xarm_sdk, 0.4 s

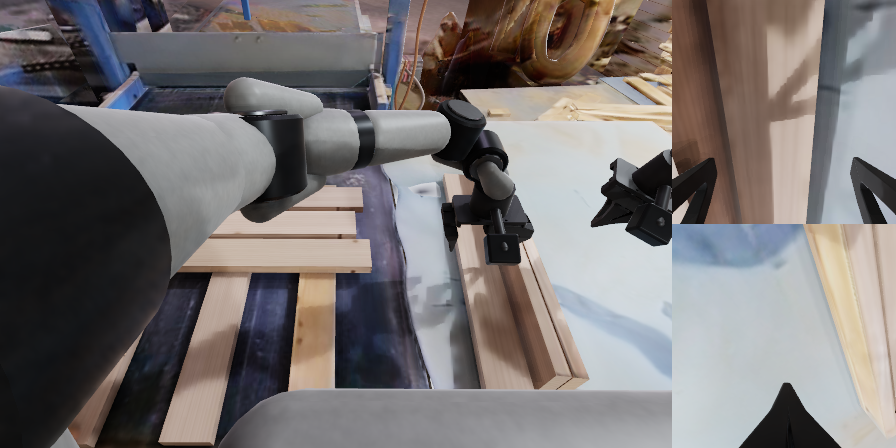R 455 -374 117, 17 21 -96, 49 83 27, 0. L 452 -191 58, -1 -10 -99, 10 99 -10, 85. Base. Camera 64 60 505, 70 0 -71, 0 -100 0
right.set_servo_cartesian([455.4, -374.1, 117.1, 164.3, 2.4, 149.0])
right.set_gripper_position(0)
left.set_servo_cartesian([451.7, -190.9, 58.3, -174.1, 0.0, 174.4])
left.set_gripper_position(799)
base.move(0.0, 0.0, 0.0)

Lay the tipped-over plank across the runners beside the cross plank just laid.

right.set_servo_cartesian([455.4, -374.1, 117.0, 164.3, 2.5, 148.9])
left.set_servo_cartesian([451.3, -197.4, 20.7, -174.0, -0.1, 174.5])
left.set_gripper_position(812)
